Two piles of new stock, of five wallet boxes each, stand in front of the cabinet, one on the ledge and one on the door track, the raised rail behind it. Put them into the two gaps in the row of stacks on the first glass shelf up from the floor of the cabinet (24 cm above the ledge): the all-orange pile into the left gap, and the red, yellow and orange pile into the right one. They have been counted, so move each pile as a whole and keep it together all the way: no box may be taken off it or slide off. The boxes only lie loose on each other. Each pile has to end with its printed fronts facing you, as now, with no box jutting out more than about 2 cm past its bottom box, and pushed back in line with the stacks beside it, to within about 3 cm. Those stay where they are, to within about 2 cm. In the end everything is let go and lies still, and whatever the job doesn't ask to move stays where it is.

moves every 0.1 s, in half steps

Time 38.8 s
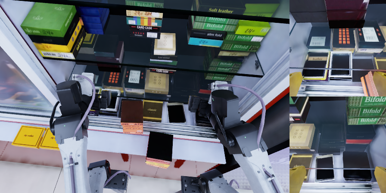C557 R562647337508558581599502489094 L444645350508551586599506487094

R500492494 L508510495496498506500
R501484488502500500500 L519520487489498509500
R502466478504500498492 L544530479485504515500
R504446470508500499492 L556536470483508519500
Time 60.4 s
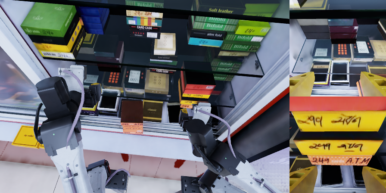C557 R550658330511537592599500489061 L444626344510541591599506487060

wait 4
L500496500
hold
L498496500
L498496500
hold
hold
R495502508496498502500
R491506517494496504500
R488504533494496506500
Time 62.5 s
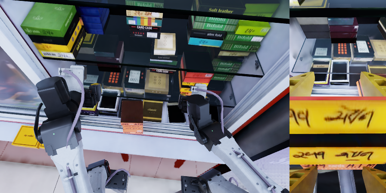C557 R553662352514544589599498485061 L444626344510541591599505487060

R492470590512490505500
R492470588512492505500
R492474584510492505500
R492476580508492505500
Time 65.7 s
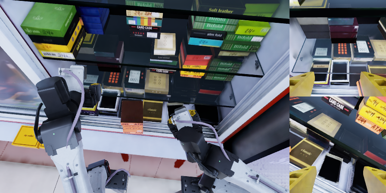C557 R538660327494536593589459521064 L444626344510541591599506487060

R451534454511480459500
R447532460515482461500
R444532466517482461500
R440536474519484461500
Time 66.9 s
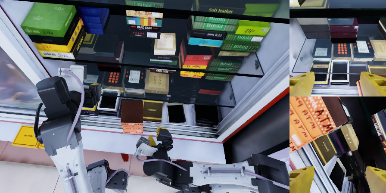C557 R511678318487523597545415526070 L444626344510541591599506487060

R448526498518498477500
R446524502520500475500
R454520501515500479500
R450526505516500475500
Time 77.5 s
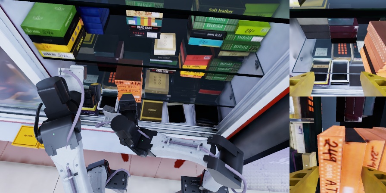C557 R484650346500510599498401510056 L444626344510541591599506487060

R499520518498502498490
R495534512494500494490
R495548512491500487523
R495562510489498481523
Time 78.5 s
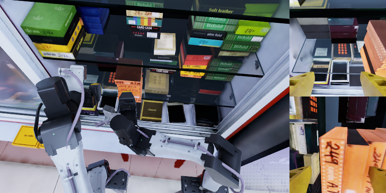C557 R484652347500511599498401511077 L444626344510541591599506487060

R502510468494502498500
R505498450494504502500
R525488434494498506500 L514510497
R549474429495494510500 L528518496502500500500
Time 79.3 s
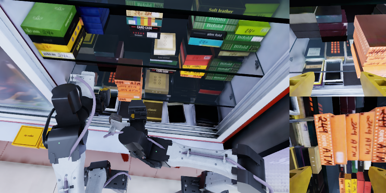C557 R493646333493514599510402514078 L454630342515539591598506481060

R577506459494496506500 L534534506504490498500
R580502468491500511500 L526530506506484498500
R576508475491500509500 L524526506506486498500
R580514477489502507500 L524528506506484498500
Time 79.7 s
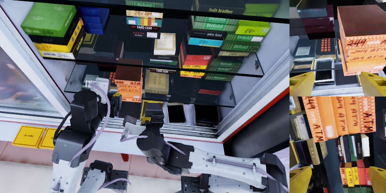C557 R505643329492514599522404515078 L463635341518538591597506478060

R583520482487502507500 L524530508508482499500
R579524485488502505500 L528530506508484499500
R583522488488504505500 L530536506508482499500
R587524490488504505500 L534536508510480497500
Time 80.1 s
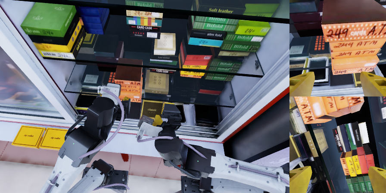C557 R518641326492515598532407517078 L471641340518537591597507478060

R581526490488504503500 L534538508510482497500
R577528489488504503500 L523538512510482497500
R565530488486502501500 L513536517508482497500
R557532492486500499500 L511536519508484499500
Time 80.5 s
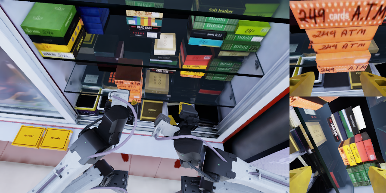C557 R531639325494517598542411518078 L477648341516534593598507481060

R547532493486500497500 L511532517506488498500
R537532493488500495500 L511528513506490498500
R526534494488498493500 L507522513504492498500
R523532494490498493500 L505518510504494500500
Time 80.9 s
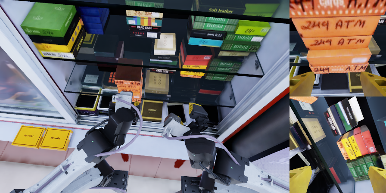C557 R538639324494519598547414519078 L479651342514531594598506483060

R520530495491500491500 L503518510502494500500
R518530495491500491500 L503520508
R518528497491500491500 L504522506
R520526497492500493500 L504524506
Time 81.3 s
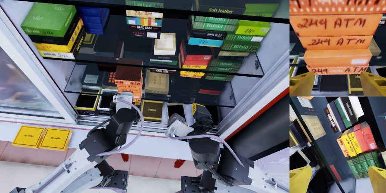C557 R541640323494520598548414520078 L479652343513530594599506484060

R516524497492498493500 L502522506
R508524497492498493500 L500518504
R502528498493498491500 L500516504
R500528498493498489500 L498514504
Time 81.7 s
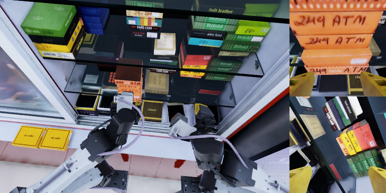C557 R542640323494520598549415520078 L480653343513530594599505484060

R500526498493498489500 L498516502
R500526498493498489500 L498516502
R500522498495498492500 L498514502
R500516500496500494500 L500508502
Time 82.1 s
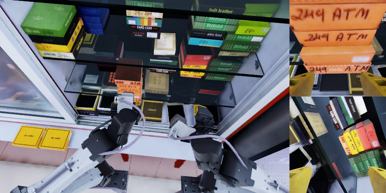C557 R542642323494523597546414523078 L479654344512531594599507486060

R500508500
hold
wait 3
L506502506498504500500
L511506513494506500500
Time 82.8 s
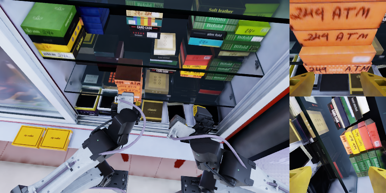C557 R542643323494524597545414524078 L480655344511531594599507486060

L516504527492508499500
L517500539492508499500
L518484551498508498500
L520468560504510494500
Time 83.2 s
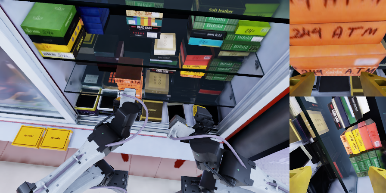C557 R542643323494524597545414524078 L480658350511537592599507486060

L519462571508508495500
L521462580510508495500
L520464584510508495500
L518464585510508495500
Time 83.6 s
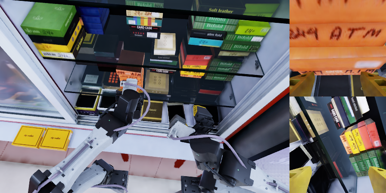C557 R542643323495523597545414523078 L481660362510539592599508486060

L516466583512508495500
L516464581512508495500
L517466579512506495500
L515468577510506495500
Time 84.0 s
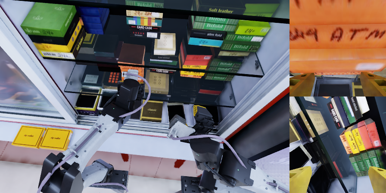C557 R542643323495523597545414523078 L482660374509538592599507487060

L513470573510506497500
L511472569510506497500
L509474567510506499500
L510476565508506499500
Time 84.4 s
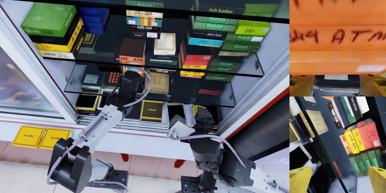C557 R542643323495523597545414523078 L483660383509536593599507487060

L508478555506504498500
L505480544506504498500
L504480530506504498500
L503480520506504498500
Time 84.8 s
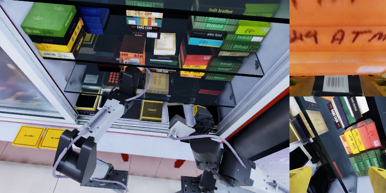C557 R542643323495523597545414523078 L483660388509536593599507488060

L500480494504504500500
L498478472504504500500
L496476444504504500504
L492472417506504500500
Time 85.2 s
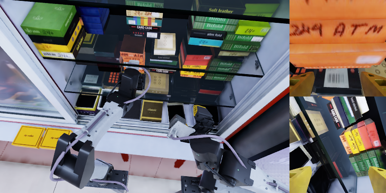C557 R542643323495523597545414523078 L483659384510535593599507487062

L492472411
L490474417504502500510
L487484429502498500510
L488492439498498502506
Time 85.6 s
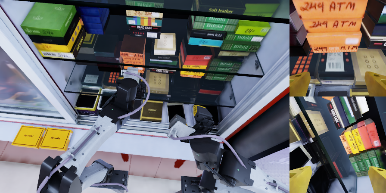C557 R542643323495523597545414523078 L483653372512530595599506485072

L488498447
L487498457
L489500463498498502507
L490500469498498502507
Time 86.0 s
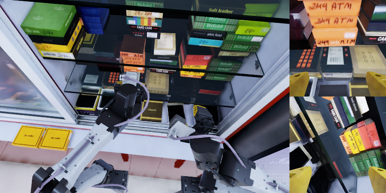C557 R542643323495523597545414523078 L482652365512530595599506486077

L492500473
L492498477
L492498477
L492500475
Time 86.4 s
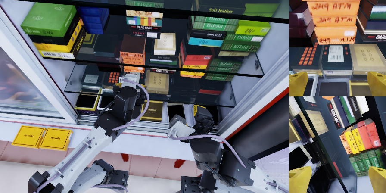C557 R542643323495523597545414523078 L482651362511529595599507486079

L493500479
L493502483
L495504490
L494504494
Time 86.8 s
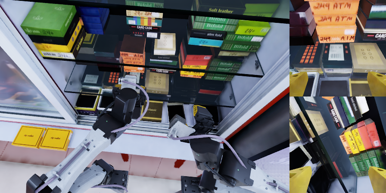C557 R542643323495523597545414523078 L481651361511530595599507486079

L496502494
L496502494
L496500494
L498500496
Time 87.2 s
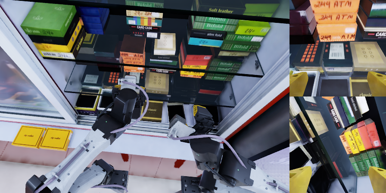C557 R542643323495523597545414523078 L481651360511531595599507486079

hold
hold
hold
hold
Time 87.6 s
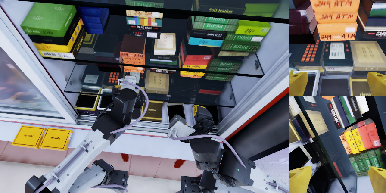C557 R542643323495523597545414523078 L481651360511531595599507486079

hold
hold
hold
hold
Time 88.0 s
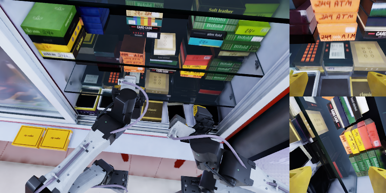C557 R542643323495523597545414523078 L481651360511531595599507486079

hold
hold
hold
hold
